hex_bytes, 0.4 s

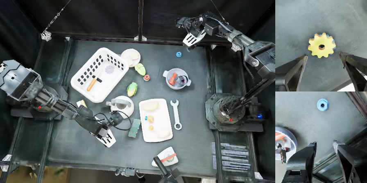R 290 812 548, 0 100 1, 73 -1 68, 31. L -163 908 99, 0 100 1, 68 1 -74, 60. Camera 942, 0 94 34, 100 0 0

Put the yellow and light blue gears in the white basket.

80080080080080080078B7FC80086E80080080001F
